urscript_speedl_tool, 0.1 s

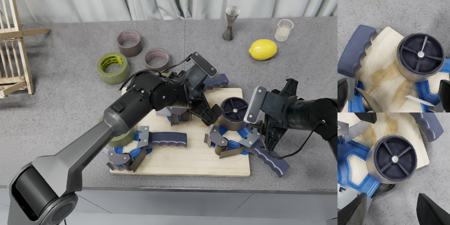R 182 582 299, -27 84 46, 40 -34 85, 51. L 56 588 353, 53 77 35, 57 -2 -82, 96. Camera 722, -6 88 47, 100 7 0

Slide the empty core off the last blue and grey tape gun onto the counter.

speedl(in_tool([-0.079, -0.068, -0.061, -0.05, 0.04, 0.47]), a=5) # right
rq_move(122) # right
speedl(in_tool([0.018, 0.124, 0.082, -0.27, 0.17, 0.32]), a=5) # left
rq_move(8) # left
